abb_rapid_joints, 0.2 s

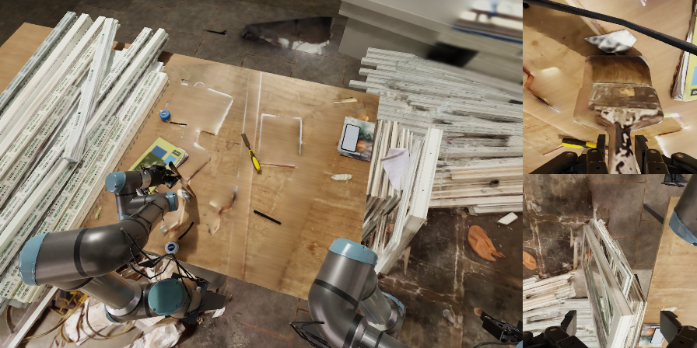R joints -16 -125 103 -59 -63 -108, 197 -595 522, 48 1 -88, -1 100 0, 88. L joints 114 -77 131 -172 -121 46, 477 556 210, 57 -31 -77, 49 87 1, 35. Camera 60 33 1358, 41 11 -90, 27 -96 0
T_ROB_R: MoveAbsJ [-15.7,-125.1,102.7,-58.9,-62.5,-108.4], vmax, fine, tool0;
T_ROB_R: g_MoveTo 87.6;
T_ROB_L: MoveAbsJ [113.9,-76.7,131.1,-171.6,-120.6,45.5], vmax, fine, tool0;
T_ROB_L: g_MoveTo 34.5;

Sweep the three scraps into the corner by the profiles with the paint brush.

T_ROB_L: MoveAbsJ [117.1,-77.8,131.6,-168.0,-122.8,51.1], vmax, fine, tool0;
T_ROB_L: g_MoveTo 0.0;
